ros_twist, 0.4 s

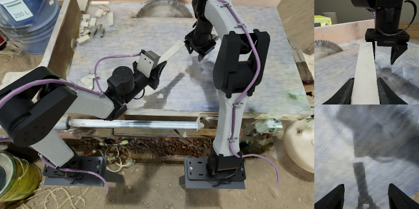R 437 -196 125, 1 -1 -100, -72 -69 0, 48. L 342 -51 200, 76 -65 -4, -65 -76 -1, 23. Camera -63 -41 726, 41 0 -91, 2 -100 0

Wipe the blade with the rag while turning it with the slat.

right_twist: {linear: {x: -0.013, y: 0.043, z: -0.010}, angular: {x: -0.03, y: -0.07, z: 0.09}}
right_gripper: {position: 0.049}
left_twist: {linear: {x: 0.032, y: 0.071, z: 0.085}, angular: {x: 0.01, y: 0.01, z: 0.19}}
left_gripper: {position: 0.000}
